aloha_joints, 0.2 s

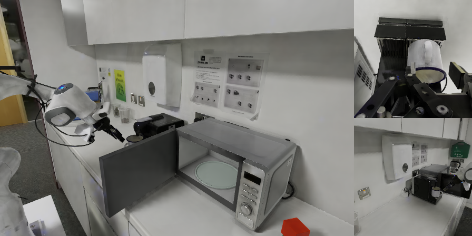R joints -22 -43 32 -162 49 156 -34, 456 37 186, 62 6 -79, -9 100 0, 52. Camera 97 -785 576, 63 71 -31, 75 -66 2
[-0.377, -0.751, 0.553, -2.819, 0.855, 2.725, -0.599, 0.59]

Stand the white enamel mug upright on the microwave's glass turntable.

[-0.365, -0.671, 0.572, -2.821, 0.897, 2.806, -0.621, 0.59]
